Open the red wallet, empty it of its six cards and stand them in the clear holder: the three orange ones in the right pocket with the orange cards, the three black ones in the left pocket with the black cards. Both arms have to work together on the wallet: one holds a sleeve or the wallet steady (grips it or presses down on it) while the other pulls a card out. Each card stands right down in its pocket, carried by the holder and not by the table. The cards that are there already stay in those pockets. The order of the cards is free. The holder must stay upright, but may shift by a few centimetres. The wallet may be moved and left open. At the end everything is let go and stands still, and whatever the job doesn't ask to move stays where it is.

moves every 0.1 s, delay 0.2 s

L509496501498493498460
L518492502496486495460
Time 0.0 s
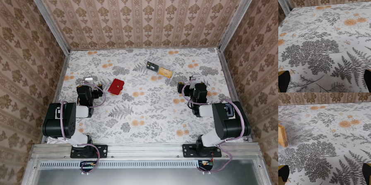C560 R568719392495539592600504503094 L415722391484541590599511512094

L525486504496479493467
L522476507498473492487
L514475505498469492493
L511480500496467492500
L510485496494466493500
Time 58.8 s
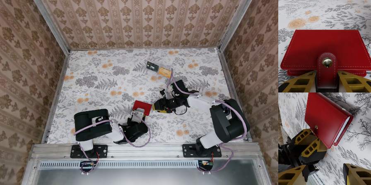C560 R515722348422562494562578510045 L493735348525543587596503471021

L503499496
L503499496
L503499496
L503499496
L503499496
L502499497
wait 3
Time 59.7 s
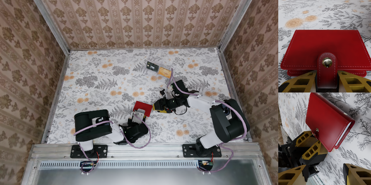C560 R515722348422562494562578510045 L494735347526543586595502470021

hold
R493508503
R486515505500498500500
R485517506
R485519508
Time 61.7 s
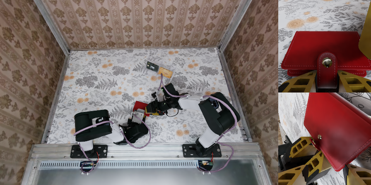C560 R504728346422561490560579512045 L493735347525542587596502471021

R499509510501503498500
R499509510501503498500
R499509510501503498500
R499507509502503498500
R499503508502503499500
R498500506
R499499504
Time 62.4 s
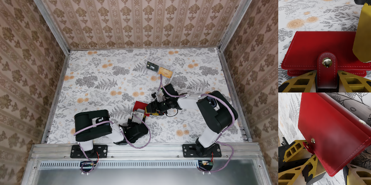C560 R504731347423563491562578512045 L493735347525542587596502471021

R499500502
hold
hold
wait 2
R498497501
R496493501
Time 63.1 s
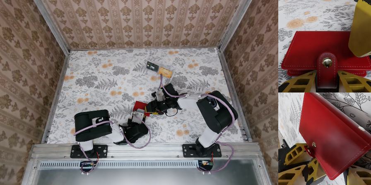C560 R504731349422563493562578512045 L493735347526542587596502471021

R494490502
R492487503
R490480505500500500526
R488474507501500501526
R487470508501500501513
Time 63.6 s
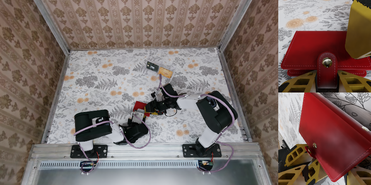C560 R503730348423564492563577510051 L494735347526542587596502471021

R489468507
R489470507502499503500
R490472506503499505500
R491474506504498506500
R491474506505498506500 L501502499
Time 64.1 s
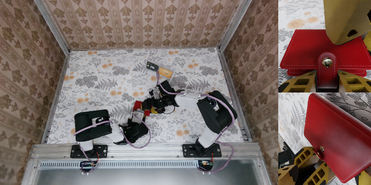C560 R501728350426567491566574507070 L493735348525542587596501472021

R491474505505498506500 L501502499
R491475505505498507500 L501502499
R491475506505498507500 L501502499
R491475506506498507500 L501502499
R491475505506498507500
R491475505505498507500
R491475505505498507500
R490475505506498507500
R490475505506498507500
R500500500500500500500
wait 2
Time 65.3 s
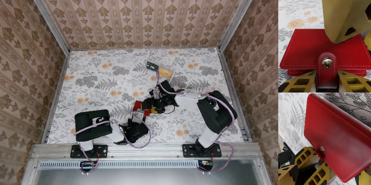C560 R501727350427567491567574506070 L493735348525542587596501472021

hold
L499500500500500501514
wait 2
L497499501501499501495
L497498502501498501495
L496498502501498501495
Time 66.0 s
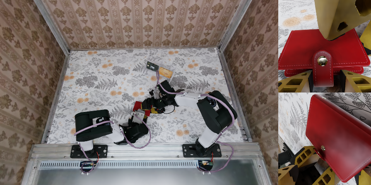C560 R501728350427567491567574505070 L494736347527544586595501469033

L497498502501498500495
L497497502
L498497502
L498497502
L498497502
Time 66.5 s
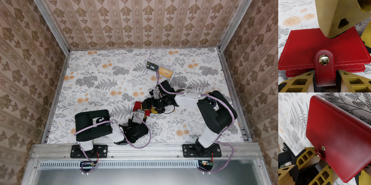C560 R501728350427567491567574505070 L494736347527544586595502469025

L498497502
L498497502501498500495
L498497502501498500495
L498497502501498499495
L498497502501498499495
L498496502501499499495
L498496502501498499514
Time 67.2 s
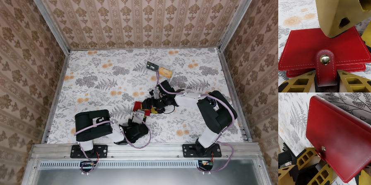C560 R501728350427567491567574505070 L494736347527544586595502469022

L498497502501498499495
L498497502501499499495
L498497502501499499495
L499497502501499499495
L499497502501499499495
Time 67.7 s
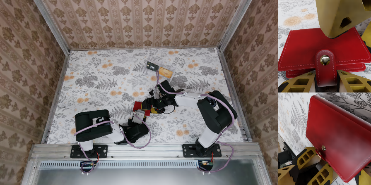C560 R501727350426567491567574506070 L494736347526544586595502470022

L499497502501499499495
L499497502501499499514
L499496502501499499495
L499497502501499499495
L499497502501499499495
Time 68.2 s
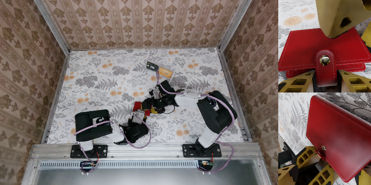C560 R501727350426567491567574506070 L494736347526544586595502470026

L499497501501499499495
L499497501501499499495
R498494499503499504500 L499497502501499499495
R498494499503499504500 L499497502501499499514
R498495499503499503500 L499497502501499499495
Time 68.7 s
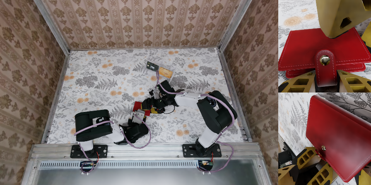C560 R501727350426567491567574506070 L494736347526544586595502470022

R499495499502499503500 L499497501501499499495
R501498497 L499497501501499499495
R501498497 L500497501501499499495
R501498497 L499497501501499499495
R501498497 L499497502501499499495
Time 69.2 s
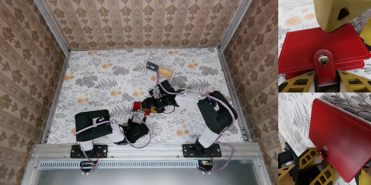C560 R500727350425566492565575508070 L494736347526544586595502470023

R501498497 L499497502501499499514
R501498497 L499497501501499499495
R501499497 L500497501501499499495
R501500498 L500497501501499499495
L500497501501499499495
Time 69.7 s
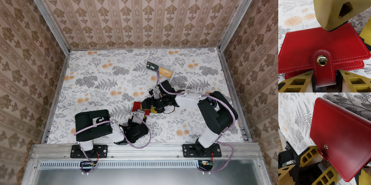C560 R500726350424565492564576508070 L494736347526544586595503470025

L500497501501499499495
L500497501501499499504
L500497501
L500497501
L499497501
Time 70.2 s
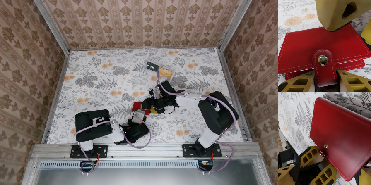C560 R500726349424564492564576509070 L494736347526544586595503470025

L500497501
R501502499 L500497501
L499498500
L499498499
L499499498
L498499496
L498499497501499499473
L498500498500499499473
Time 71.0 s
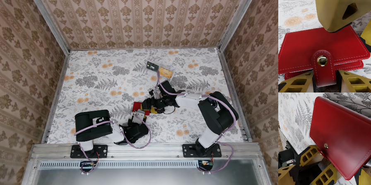C560 R500726349424564491564577509070 L494736347526544586595503470026

L498500498500499499478
L498500499500499499478
L498500499500499499478
L498501499
L498501499
L498500499
L498500499
L498501499
L498501499
L498501499
L498500499
L498500499
L498501499
L498501499
L498501498
L498500499
R501497503502500501493 L498500499
R502494505503499502493 L498501499
R501492505503499502495 L498501498
R500489505503498503500 L499501498
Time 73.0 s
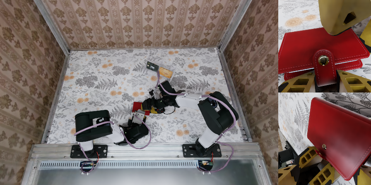C560 R501726349424565492564576509066 L494736347526543587595503470022

R498487505502499503500 L499502498
R498484506502499503500 L499502498
R497485506501499503500 L499502497
R497485506501499503500 L499502497
R497486506502499503500 L498503497
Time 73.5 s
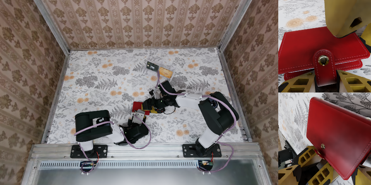C560 R501726349425565492564576510063 L494735347525542587596502471022

R497487506502499503500 L498503497
R497487506502499503500 L498503497
R497487506502499503500 L498503497
R497487506502499503500 L498503497
R497487506502499503500 L498503497
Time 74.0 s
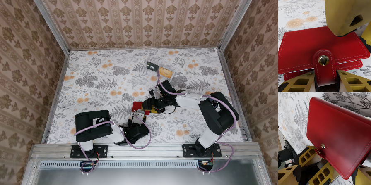C560 R501726349425565491565576509063 L494735347525542587596502471022

R496487506502499503500 L498503497
R496487506502499504500 L498503498
R496487506503499504500 L498503498
R496487506503499504500 L498503498
R496487506503499504500 L498503498
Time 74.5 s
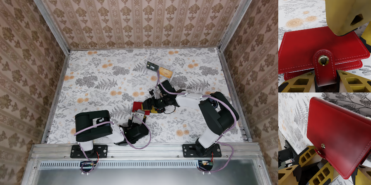C560 R501726349425566491565575509063 L494735347526542587596501471022

R499492505503499504487 L498503498
R501497502503499504487 L498503498
R502501500503499504493 L498504498
R503505497503498504500 L499504498498502502490
R502503498502498504500 L499504499
R503504497501498504500 L499502500499501501514
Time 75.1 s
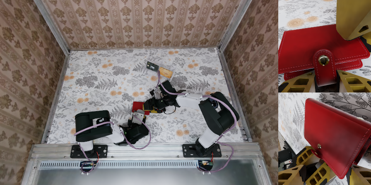C560 R502727349425566492565575509051 L494735346525542587596501472022

R504505497501499503500 L499501500500500501508
R504507496500499503500 L498501500500500501507
R504506496 L498500501
R504506497499499502494 L498500502
R505507497499499502494 L497500502
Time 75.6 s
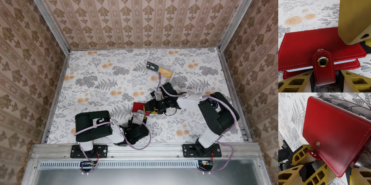C560 R503728348424565493564576512050 L494736346526543586596501470030

R506509496 L498500503
R506510496 L499499504
R505509496 L499498504
R505509496 L499498505
R504509496497499500500 L500498505500500501469
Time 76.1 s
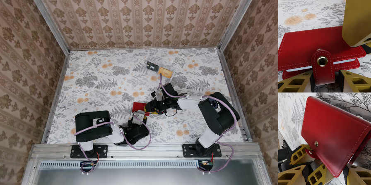C560 R503729349423563494562577513045 L494736346526543586596501470030

R505509495496499500500 L500497505501500500469
R505509495496499499500 L500497504501500500478
R505509495496500499500 L501497504500500500478
R504509495496500499500 L501497504500500499479
R504509495496500499500 L501497504
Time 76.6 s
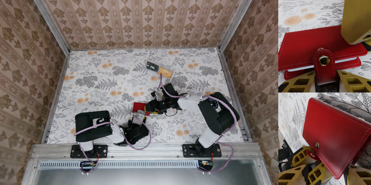C560 R503729349422563494562577514045 L494736346526543586595502470022

R504509495496500499500 L501497504
R504509495496500499500 L501497504
R505509495496500499500 L501497504
R504508495496500499500 L501497503
R503507497497500499500 L501497503
R502506497497500500500 L500497503
R502506497 L500497503
R502506497 L500497502
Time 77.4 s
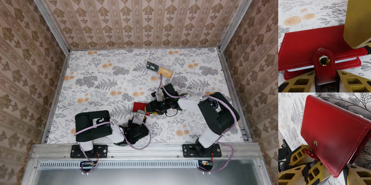C560 R504730348423563494562577513045 L494736346527543586595502469022

R502506498 L500498502
R502506498 L500497502
R502506498 L500497502
R502506498 L500497502
R502506498 L500497502
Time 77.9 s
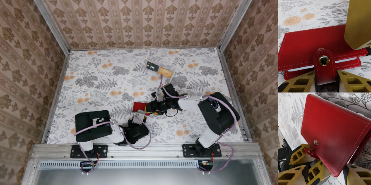C560 R504730348422563494561578513045 L494736346527544586595502469022

R502506498 L500498502
R502506498 L500498502
R502506498 L500498501
R502506498 L500498501
R502506498 L500498501
R502505498 L500498501
R501503499 L500498501
L500498501
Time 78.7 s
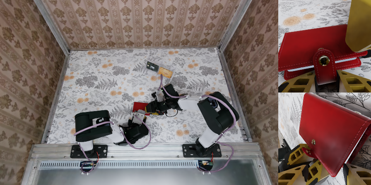C560 R504731348422563493562578512045 L494736346527544586595502469022

L500498501
L500498501
R505496499 L500498501501499500514
R510491499 L500498501501499500513
R514486499 L500498501501499500511
R516482496 L500498501
R513478496 L500498501501496500500
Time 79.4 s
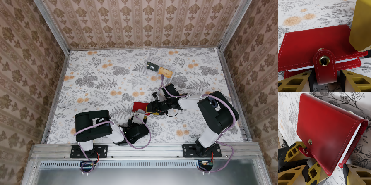C560 R506731348423563493562578510045 L494736346527544586595502469033

R509478496 L500498501501492500500
R507479497 L500498501501489500500
R506478498 L500499501501487500500
R503479501502498501500 L496502500501486502500
R500480502503498501500 L493505498500486503500
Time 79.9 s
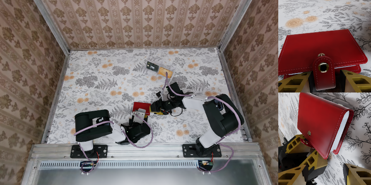C560 R511728347423563492563577509045 L495734348523543587597500475033

R499483502503498501500 L492508497500489505466
R498484502503498501500 L490510497501493506466
R498484502503499501500 L491511496501496506480
R498484503503499502500 L491510496501497507480
R498484503503499502500 L492510497501497507480
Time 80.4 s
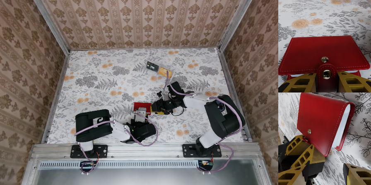C560 R512727347424564491563577509045 L496733348514543589599496486021

R498484503504499502500 L492510497502498507490
R498484503504499501500 L493509497502498507490
R498485503504499501500 L493509497502498507490
R498485503504499501500 L493509497502498507490
R498485503504499501500 L493509497502498507490
R498485503503499501500 L493509497502498507490
R498485503503499501500 L493506497504502506490
R498486503503499501500 L493503498506505506490
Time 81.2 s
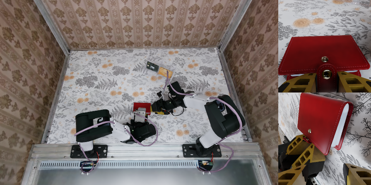C560 R512726347423564491563577509045 L495733348513543589599496487021

R498489502 L493500498508508505490
R498490502 L494498498509510505490
R498490502 L496495498510511504490
R498490503 L500492498510512503490
R498490503 L504494498507510502490
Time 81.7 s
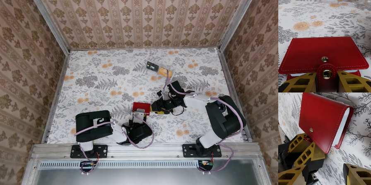C560 R512725347423564491563577509045 L494733348519538591598498480021

R498490503503499501500 L506497499505507501490
R498490503 L506502499503504501490
R498490502 L503507498501503502490
R498490502 L501510497500502503490
R498490502 L500510497500502503490
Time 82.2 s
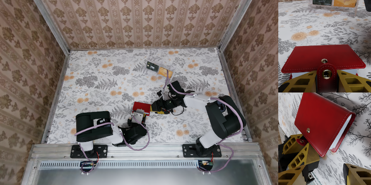C560 R512725347423564491563577510045 L494729348526530592596499472021

R498490502 L500510497499502503490
R498490502 L499510497499502504490
R498491502 L499510497499502504490
R499495502 L499510497499502504490
L499511497499502504490
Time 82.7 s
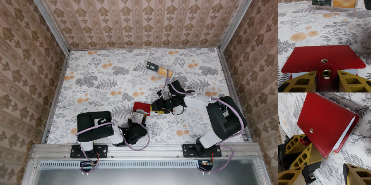C560 R512724348423563492562577511045 L494729348527530592596499472021

L499511497499502504490
L499510497499502504490
L499510497499502504490
L499510497499502504490
L499510497499502504490
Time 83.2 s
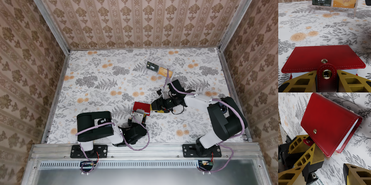C560 R511723348423563492562577512045 L494729348527530592596499472021

L499511497499502504490
L499510497499502504490
L499508497499502503490
L499504498
L500504498
L500503498
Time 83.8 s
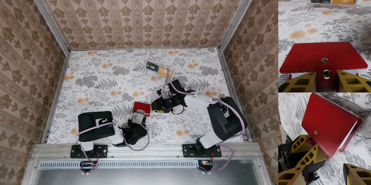C560 R511723348423563492562577512045 L494731347527531591596501471021

L500503499
R496504501500499500500 L500503499
R492507503500497500500 L500503498
R490510505499496500500 L500503498
R487513505499495500500 L500503499
R486513501500495500500 L500503499
R485511498500496501500 L500503498
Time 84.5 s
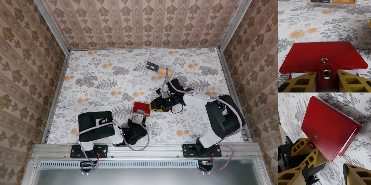C560 R510724350423563491562577512045 L494731347527531591596501471021

R484510499501497501500 L500503499
R484510501 L500503499
R487504503 L500503499
R490498504 L500503499
R493493505 L500503498
